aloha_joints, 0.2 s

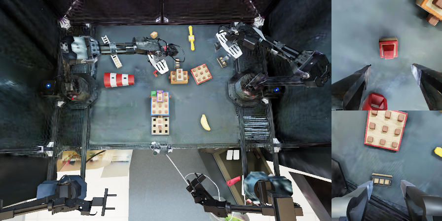R joints -46 -25 42 2 69 98, 155 -304 131, 2 5 -100, 81 58 4, 47. L joints 14 25 -4 -1 71 -18, 102 37 70, -2 4 -100, -86 -52 0, 54. Camera -310 -5 1035, 19 -1 -98, -1 -100 1
[0.250, 0.433, -0.067, -0.017, 1.239, -0.314, 0.83, -0.804, -0.428, 0.738, 0.032, 1.201, 1.715, 0.72]

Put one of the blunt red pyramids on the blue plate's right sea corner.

[0.245, 0.434, -0.059, -0.001, 1.220, -0.297, 0.83, -0.807, -0.385, 0.742, 0.030, 1.203, 1.705, 0.74]
